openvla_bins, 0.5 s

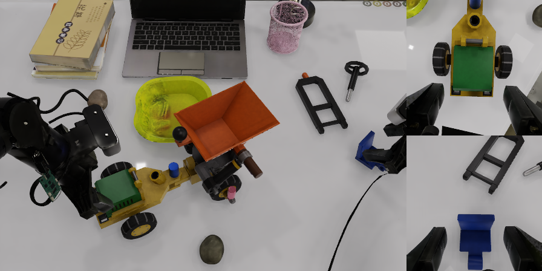R 342 14 793, -47 7 88, 69 -60 41, 60. L -173 78 669, 29 43 85, 44 73 -52, 63. Camera 726, 0 -56 -83

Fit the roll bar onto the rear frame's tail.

128 128 128 128 128 128 172 128 128 128 128 128 128 179
